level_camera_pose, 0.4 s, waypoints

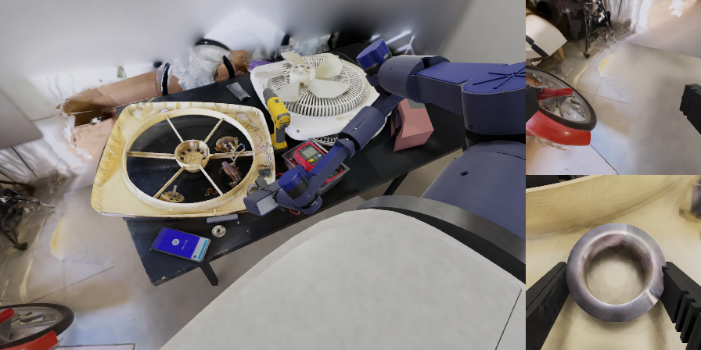R -25 691 450, -46 69 55, 81 8 58, 47. L -733 685 93, -55 56 62, 73 -3 68, 82. Base. Head -43 53. Camera 739, 0 80 60, 100 0 0
R494673362454569555581508558047 L317671273445556562573497568082 B500500500 E500500

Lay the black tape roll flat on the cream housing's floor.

R493673362453569555581509558064
